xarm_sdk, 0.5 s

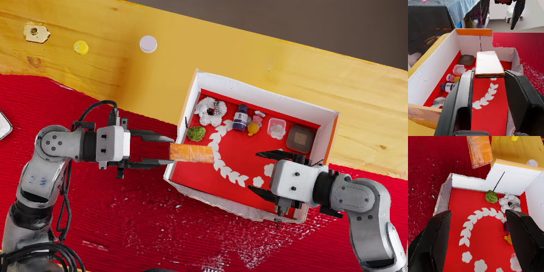R 272 -60 195, 8 83 -56, 99 0 14, 48. L 263 93 206, 24 -95 -23, -97 -22 -9, 28. Camera 162 3 857, 21 6 -98, 26 -96 0
right.set_servo_cartesian([271.9, -59.6, 195.5, 165.6, -54.8, 101.8])
right.set_gripper_position(498)
left.set_servo_cartesian([262.6, 92.7, 206.4, -157.4, -75.9, -99.2])
left.set_gripper_position(287)

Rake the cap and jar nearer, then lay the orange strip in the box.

right.set_servo_cartesian([244.9, -178.0, 197.5, 165.6, -55.7, 88.2])
right.set_gripper_position(503)
left.set_servo_cartesian([311.1, 193.6, 188.4, -183.5, -70.9, -34.2])
left.set_gripper_position(0)
